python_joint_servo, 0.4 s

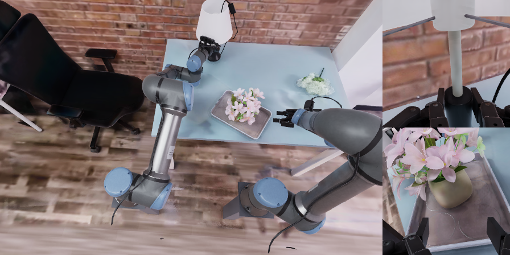R joints -119 -108 -126 -55 153 -90, 417 -417 110, 31 85 -43, 82 -46 -33, 70. L joints -102 -157 -59 23 78 3, 925 -77 144, 89 -39 -22, -41 -91 -1, 33. Camera -172 11 1047, 46 2 -89, 6 -100 1
right.servo_j([-2.078, -1.880, -2.199, -0.953, 2.670, -1.566])
right.gripper.move(0.070)
left.servo_j([-1.778, -2.732, -1.038, 0.397, 1.368, 0.049])
left.gripper.move(0.033)

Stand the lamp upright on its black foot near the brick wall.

left.servo_j([-1.782, -2.753, -1.028, 0.408, 1.377, 0.075])
left.gripper.move(0.000)
